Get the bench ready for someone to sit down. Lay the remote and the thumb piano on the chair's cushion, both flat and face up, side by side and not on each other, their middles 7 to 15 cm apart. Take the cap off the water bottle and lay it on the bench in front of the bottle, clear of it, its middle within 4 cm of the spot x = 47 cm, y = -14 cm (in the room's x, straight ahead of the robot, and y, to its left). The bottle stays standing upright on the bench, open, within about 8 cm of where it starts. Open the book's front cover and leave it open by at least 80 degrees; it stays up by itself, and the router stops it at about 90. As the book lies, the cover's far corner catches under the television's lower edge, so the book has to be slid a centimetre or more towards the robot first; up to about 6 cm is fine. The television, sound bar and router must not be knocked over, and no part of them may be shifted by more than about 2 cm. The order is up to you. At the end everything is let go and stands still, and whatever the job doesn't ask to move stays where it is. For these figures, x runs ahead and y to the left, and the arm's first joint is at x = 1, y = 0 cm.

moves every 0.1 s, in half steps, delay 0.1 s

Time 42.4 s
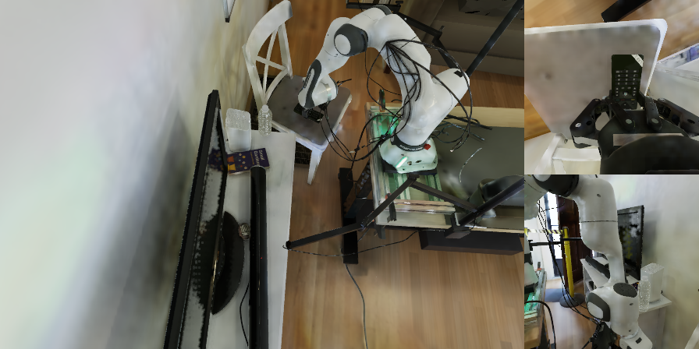C564 R561853519500600501448501415055e584687479

R498550507497512499490
R501544504497508499490
R501538502496506499490
R503532501496504499490
R502528499496504499490
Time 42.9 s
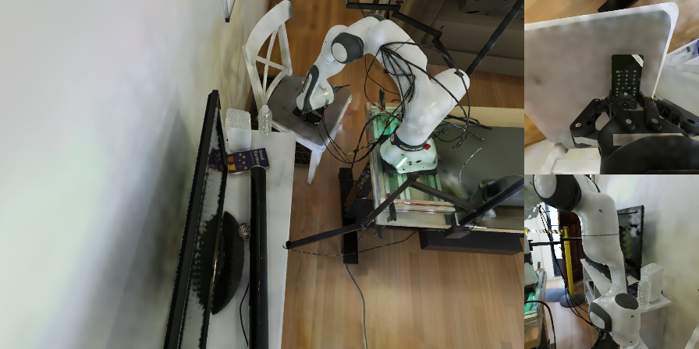C564 R560861520500600501444501417055e583695480

R501522497
R502522493
R502522493
R501522491
R501518491
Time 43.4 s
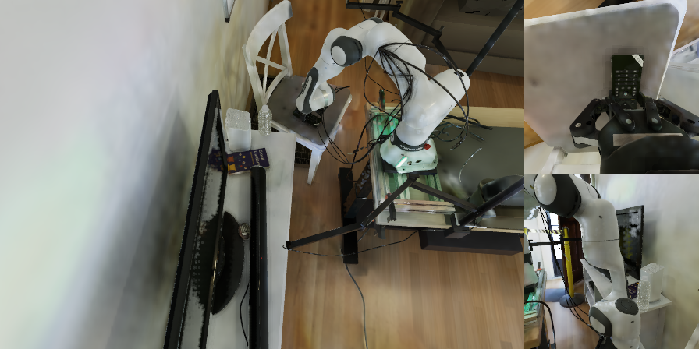C564 R560864521499600501444501417055e584699480

R501512491
R501508491496504499520
R499504492496504499520
R501504491496504499520
R501504491496504499513
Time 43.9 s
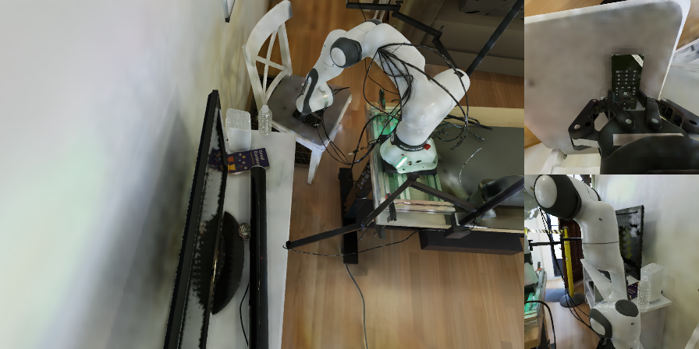C564 R560865521499600501444501417066e584700480

R501504491
R499504492
R500504494
R499502496
hold
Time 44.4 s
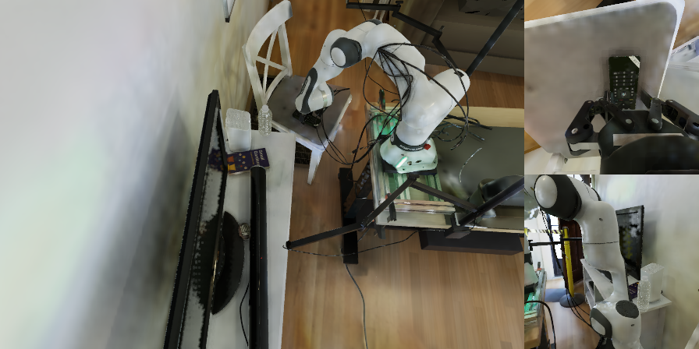C564 R560866520500600499441499419075e584700480

hold
hold
hold
hold
hold
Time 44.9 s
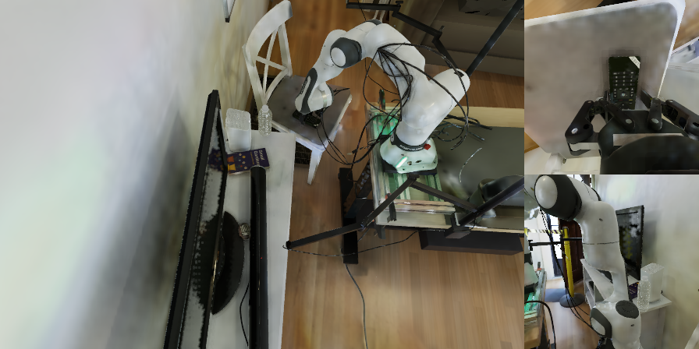C564 R560866520499600499442499418075e583699480

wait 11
R503470501
R501440502
R496396495
R494358487
R481334469499512498500
R472324450497524497500
R482364449497522497500
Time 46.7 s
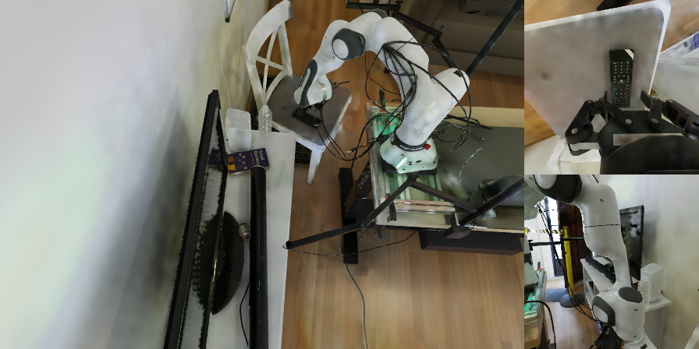C564 R556851522498600502440500420075e582688478

R476372436494528496500
R472376431497536497500
R462368428497542497505
R453358425497546497505
R448350423497546497507
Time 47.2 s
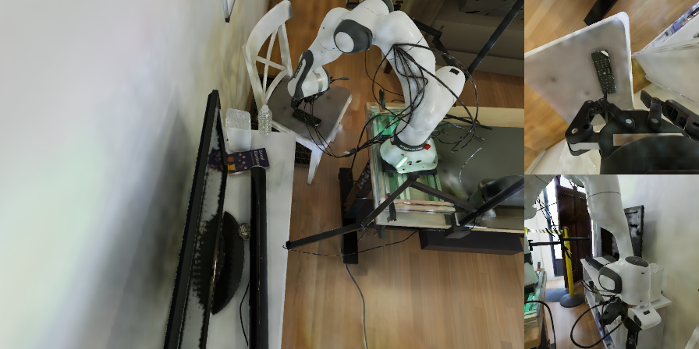C564 R547830514499600501426500432077e578669465

R450348422497548499500
R452350423497548499500
R457354424497550499500
R457356426496550499500
R458358428496550499500
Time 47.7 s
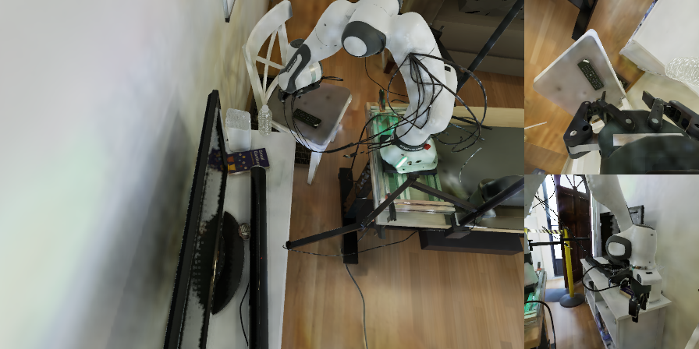C564 R532806503499600501411500455082e577652446

R455364427497550499505
R455370427497552497505
R450386424499548496505
R446402423499544496500
R445434428499536496500
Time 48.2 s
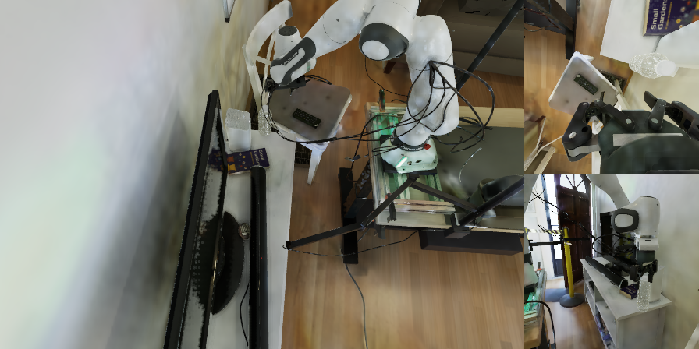C564 R518783490498600500401498484087e582640431

R444462437501530496500
R451482449502524493500
R469492471502516493500
R474506481504514492500
R482516491504512492500
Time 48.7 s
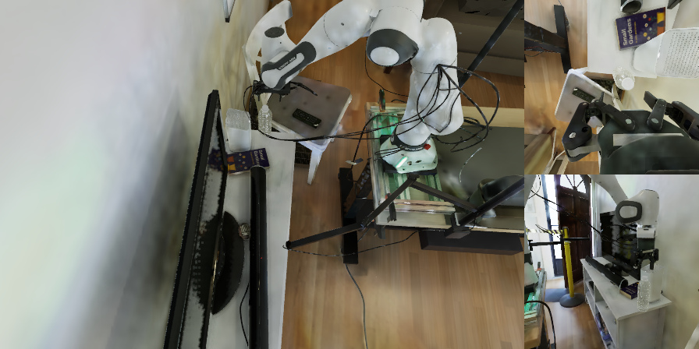C564 R505776477497600498400497500087e583638425

R483520493504512492500
R485522493504510494500
R490524497502508495500
R496524499502506495500
R499524503501504496500
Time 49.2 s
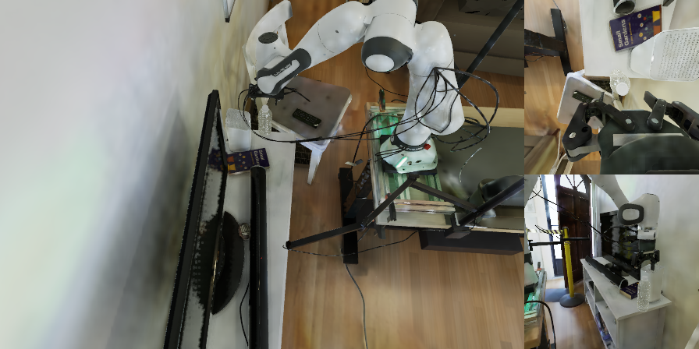C564 R502779474499600500400499504087e580641423

R499524503
R498524501
R498524501
R499518503
R499514503
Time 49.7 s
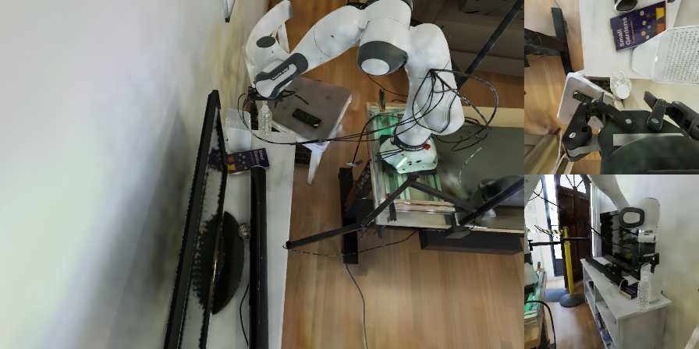C564 R502782474501600500400501504087e578643423

R498508505
R498506505
R499504504
R499506504
R499504504
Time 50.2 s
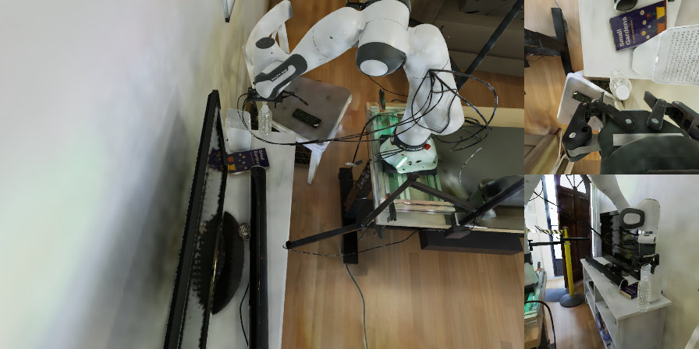C564 R501783474501600500400501505087e577644423

R499504504
R499502504
hold
hold
hold
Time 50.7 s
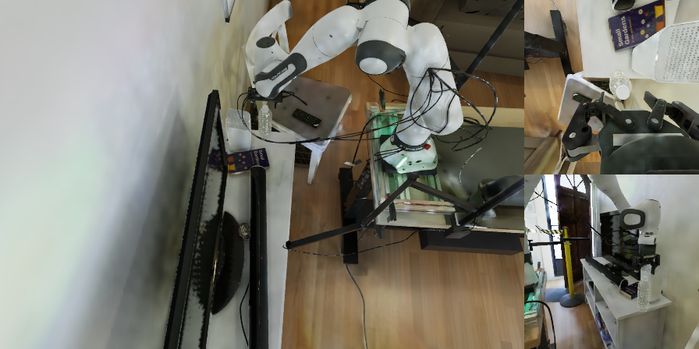C564 R501784474500600499400500507087e577644424

hold
hold
hold
R503498501502500499460
R503500501502500499460
R502500499500500500460
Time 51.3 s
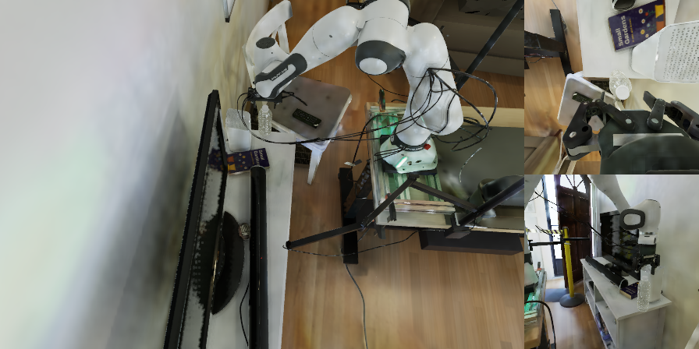C564 R501784474500600500400500506080e577644424

R502500499500500500460
R502500499500500500460
R502500499500500500460
R502500499500500500460
R502500499500500500463
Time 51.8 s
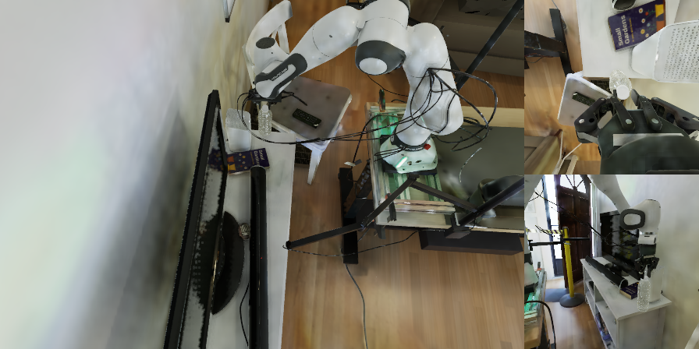C564 R501784474500600500400500506033e577644424

R502500499500500500472
R502500499500500500472
R502500499500500500472
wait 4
R501490497
R503478497
R500476483
R501474472
R503474472
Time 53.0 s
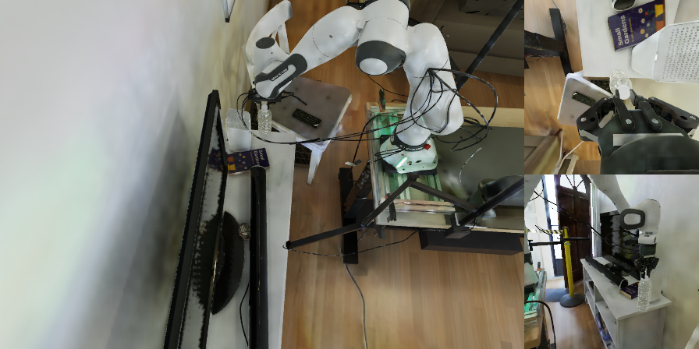C564 R501783474500600500400500506028e577644423

R505482471
R507486477
R507490478
R507492483
R506496487
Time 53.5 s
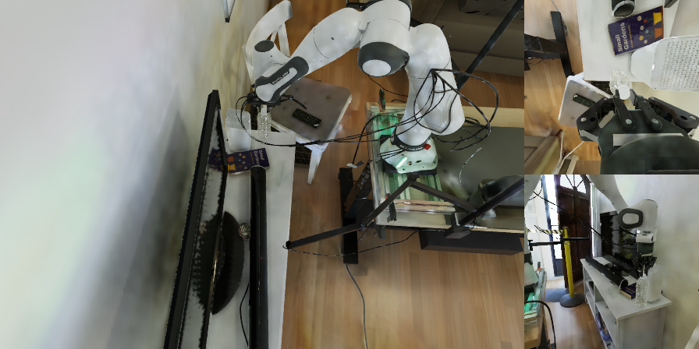C564 R500783469501600500400501506028e578643422

R504500492
R502504495
R501502496
R500500494
R500500494
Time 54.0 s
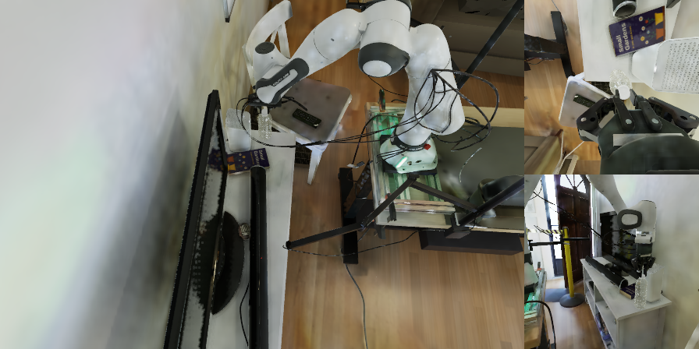C564 R501784469501600501400501506028e578643421

R500500494
R500500494
R500500494
R500500494
R500500494
R501500496
R501500496
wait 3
R503512497
R505524496
R506522498498458501490
R505522496500416500490
R506522498499380498490
R511522501501364497490
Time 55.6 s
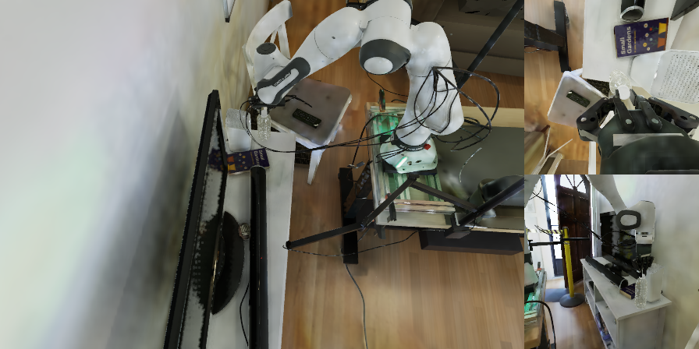C564 R500784468498600500401498484028e578643423

R511522502501356497490
R511522502503352497490
R511522502503352497490
R512522504503350497490
R510510505502394495490
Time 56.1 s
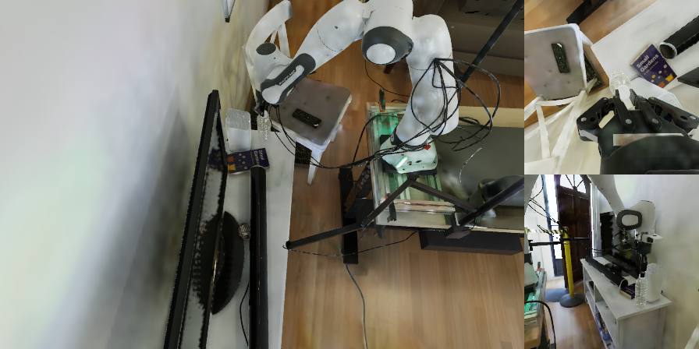C564 R500784467498600499450498413028e580641429

R507498508502436495490
R507492508502468495490
R506486506501482496490
R507476508501488496490
R508466512501490496490
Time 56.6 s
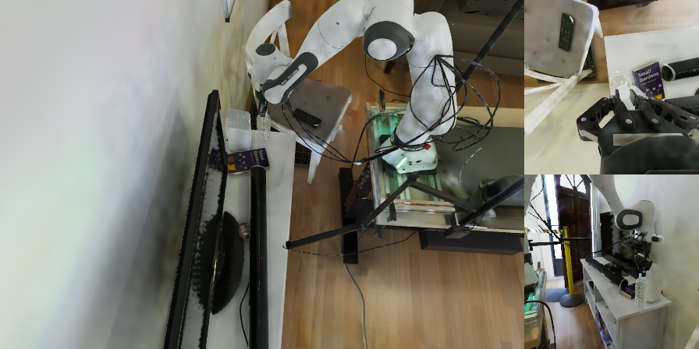C564 R500784466498600499481499402028e581641432

R511458513501492496490
R511454513501492496490
R513460514502494495490
R516468516502494495490
R518478515502494493490
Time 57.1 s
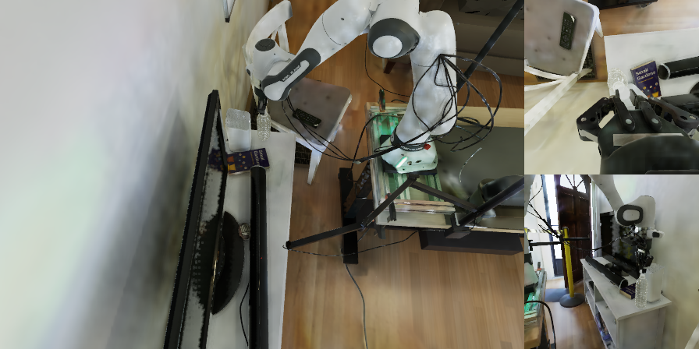C564 R499778466497600499483499402028e584639431

R516486516502496493490
R517490518502496493490
R515490518502496495490
R515490518502496495490
R513490519502496495490
